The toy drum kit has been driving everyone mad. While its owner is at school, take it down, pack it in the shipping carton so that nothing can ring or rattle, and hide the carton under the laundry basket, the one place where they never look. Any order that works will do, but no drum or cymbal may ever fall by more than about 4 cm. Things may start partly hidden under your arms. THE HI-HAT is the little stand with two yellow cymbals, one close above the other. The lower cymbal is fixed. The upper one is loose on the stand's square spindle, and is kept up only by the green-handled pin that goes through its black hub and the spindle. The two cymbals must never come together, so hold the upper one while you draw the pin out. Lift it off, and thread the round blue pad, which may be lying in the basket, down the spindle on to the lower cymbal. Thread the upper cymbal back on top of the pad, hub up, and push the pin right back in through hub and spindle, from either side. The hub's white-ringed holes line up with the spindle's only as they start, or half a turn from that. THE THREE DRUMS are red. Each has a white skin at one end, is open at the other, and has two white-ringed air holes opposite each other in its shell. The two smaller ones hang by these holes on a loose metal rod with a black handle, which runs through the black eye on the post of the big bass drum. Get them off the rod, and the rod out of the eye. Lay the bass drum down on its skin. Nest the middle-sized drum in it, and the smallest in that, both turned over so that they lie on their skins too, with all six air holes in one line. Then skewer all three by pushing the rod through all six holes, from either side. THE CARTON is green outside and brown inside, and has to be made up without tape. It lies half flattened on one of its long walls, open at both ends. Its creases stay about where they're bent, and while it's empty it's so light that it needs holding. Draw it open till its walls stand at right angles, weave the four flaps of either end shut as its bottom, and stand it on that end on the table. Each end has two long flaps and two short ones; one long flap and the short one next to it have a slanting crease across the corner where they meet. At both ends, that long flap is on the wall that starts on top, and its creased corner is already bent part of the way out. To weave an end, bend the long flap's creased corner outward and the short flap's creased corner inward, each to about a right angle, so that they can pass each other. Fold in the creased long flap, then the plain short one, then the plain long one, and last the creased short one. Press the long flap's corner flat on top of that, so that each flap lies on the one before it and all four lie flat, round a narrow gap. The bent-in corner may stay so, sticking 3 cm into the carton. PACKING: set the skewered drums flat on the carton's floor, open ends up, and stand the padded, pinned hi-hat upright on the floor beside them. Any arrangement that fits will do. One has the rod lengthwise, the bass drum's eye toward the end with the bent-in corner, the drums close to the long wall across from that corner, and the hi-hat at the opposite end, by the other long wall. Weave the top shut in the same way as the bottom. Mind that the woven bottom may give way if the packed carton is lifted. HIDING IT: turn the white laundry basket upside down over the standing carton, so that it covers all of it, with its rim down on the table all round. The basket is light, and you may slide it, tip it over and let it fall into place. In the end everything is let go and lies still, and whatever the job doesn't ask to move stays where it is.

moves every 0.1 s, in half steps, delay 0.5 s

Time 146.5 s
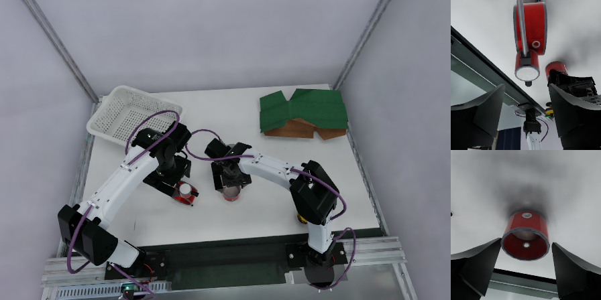C562 R507733333495599516598501520081 L464700323493600504542500591070

R500496500
R498478500
R498460500
R492438495506494506500
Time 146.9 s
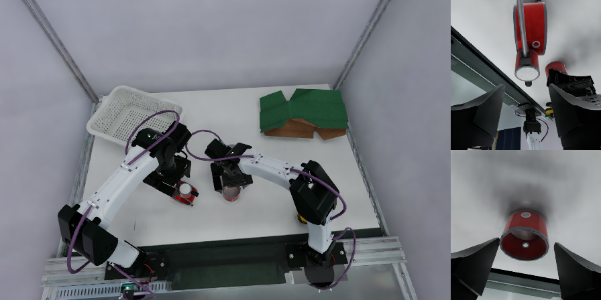C562 R507733332496599516598501520085 L464700323493600504542500591070

R480416498513490513500
R468416494523480520500
R456414493532474529500
R450424492538470533500 L500504500
R452442494542468533500 L500508500
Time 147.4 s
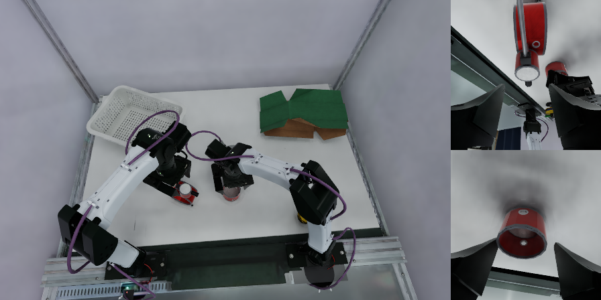C562 R509732331498599514598499520085 L464700323493600504542500591070

R450452498542468533492 L500520500500498500500
R444454502543466535492 L502530502
R437448505545466538483 L504540506502494500500
R433442505545466540489 L505540512506492498500
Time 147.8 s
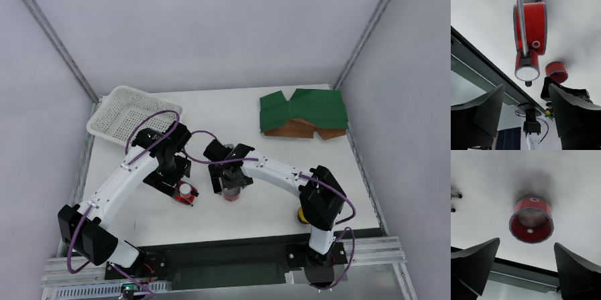C562 R506725328490598520596504529085 L464700323493600504542500591070

R431438507547466542481 L507536515506492496500
R431436505547466544489 L509532515508492497500
R434436503547468544482 L509518515508494495500
R432430503547468544489 L509510515508496495500
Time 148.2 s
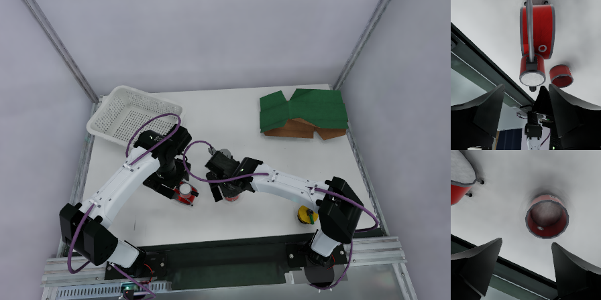C562 R502722324476592530589508546076 L463703321491600500541504591070

R428426502547466546485 L507500515508498495500
R428424502547466546492 L507498513506498496500
R430424501545466546493 L505496508506498496500
R432422499541468545500 L506496506506500496500
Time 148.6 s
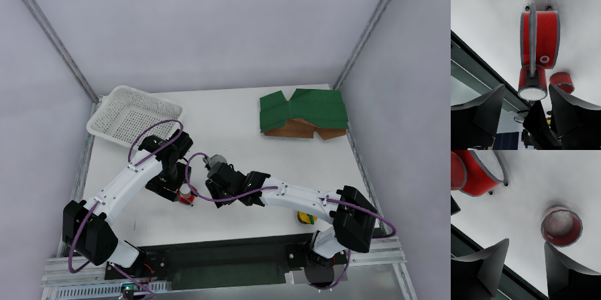C562 R497720320459583538578511562055 L463710321490600499538504592070

R438422497535472541500 L506496506506500496500
R442424498531476538500 L504496506
R448426496527478536500 L504496506
R452430494525480536500 L504496506
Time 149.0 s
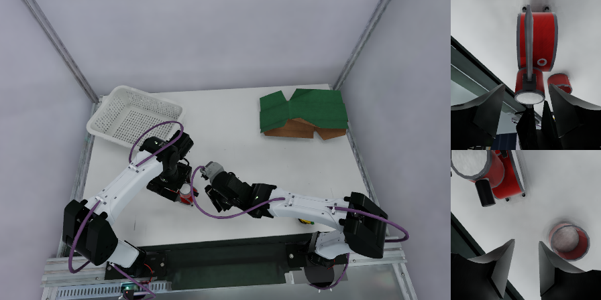C562 R492717318443570542565508576039 L464711322491600500537503593070

R456432493523480534500 L504494506
R456432493521482534500 L504494506
R456430493522482532500 L504494506
R462434495518486529500 L504494506
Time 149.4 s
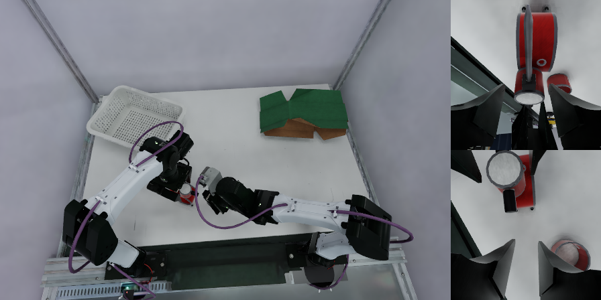C562 R487715317431559542555504584037 L464711322491600501537503593070

R468438496514488527500 L504494506
R474444498510492523500 L504494506
R478446498508494521500 L504494506
R478448498506494521500 L502494504
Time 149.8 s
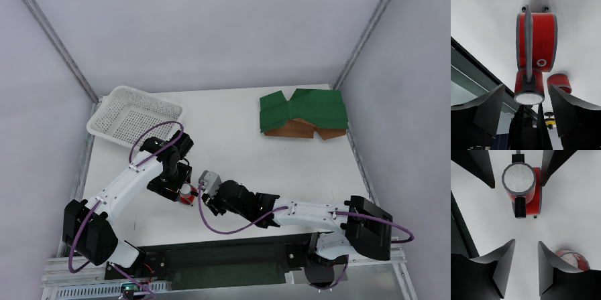C562 R484713316425552542549500587037 L464711322491600501537503593070

R478448498506494521500 L500494502
R478448498506494521500 L500494500
R480448500506496521500 L500494500
R480448500506496521500 L500494500
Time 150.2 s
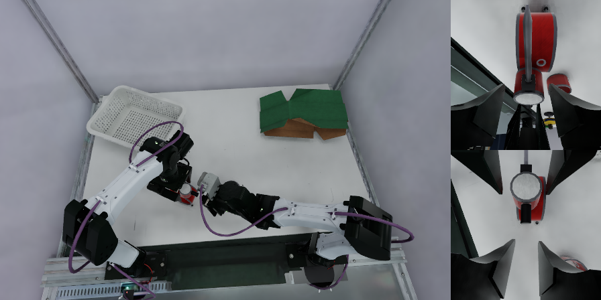C562 R483712316422548541546499589037 L464711322491600501537502593070

R480448500506496521500 L500494500
R480448500506496521500 L500494500
R480448500506496521500 L500494500
R480448500506496521500 L500494500
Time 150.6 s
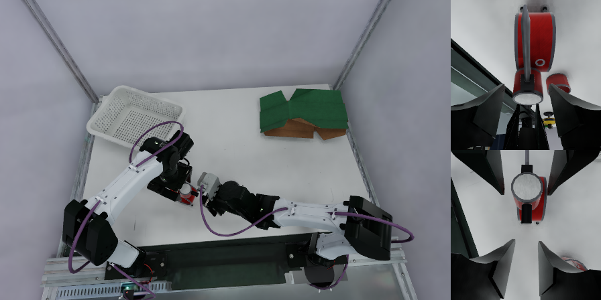C562 R482712316422548540545499589037 L464711322492600501537502593070

R482452501507496519500
R486464501505498514500
R490480499503498508500
R494492500
R496496500
R496498500
R496498500
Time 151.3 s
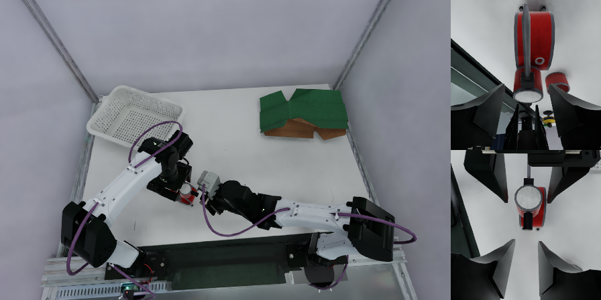C562 R481707316419542540544500590037 L464710322492600503537500593070

R496498500
hold
hold
hold
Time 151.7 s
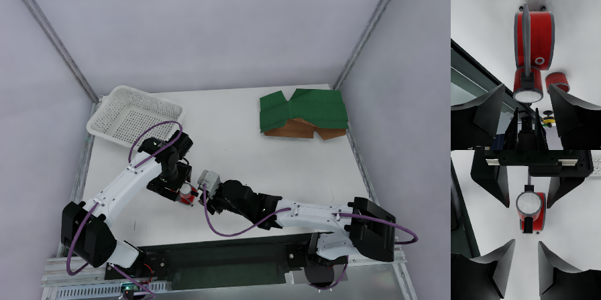C562 R480706316417540540544500590037 L464710322492600503537500593070

L500500500498500500460
L500500500498500500460
L500500500500500500460
L502500502500500500460
L502500502500500500460
L500500502500500500460
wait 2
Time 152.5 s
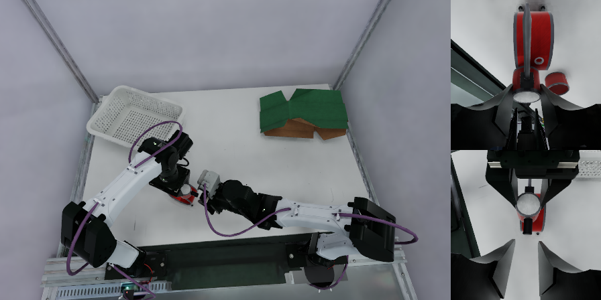C562 R480705316417539540544500590037 L464710322492600503537500593042

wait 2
R494502504
R490504505500496500500
R481506509
R477502512500494502500
R475494514502494504500
R475488516502496504500
R477484518504498506500
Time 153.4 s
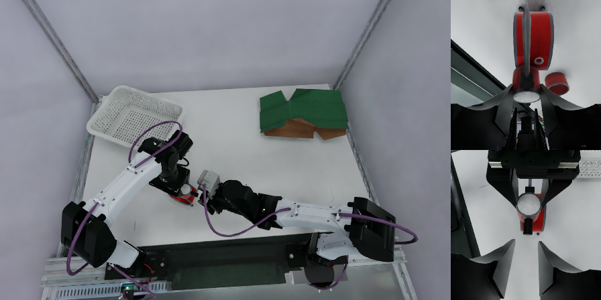C562 R480706316417539540543500590037 L464710323492600503537500593042

R476484520504500506500
R483486519
R485486519
R487486519
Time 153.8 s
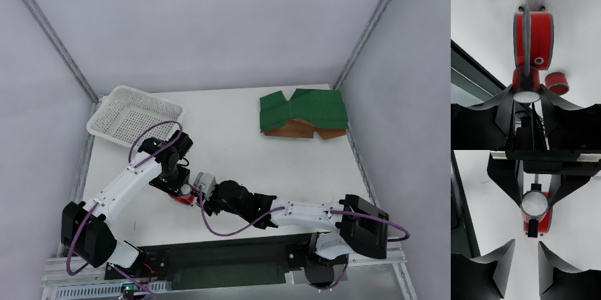C562 R477709315416541536540500592037 L464710323492600503537500593042

R489484517
R493486515
R495486516
R495486516
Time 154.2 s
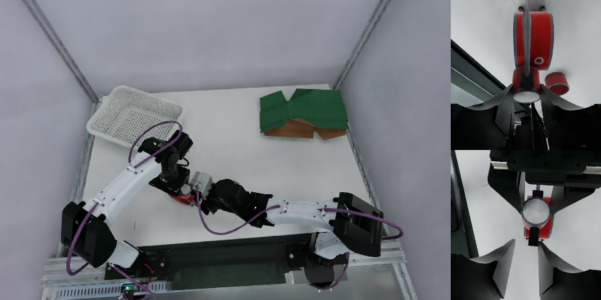C562 R475709316415540535538500592037 L464710323492600503537500593042

R497486516
R497486516
R497486516
R497486514
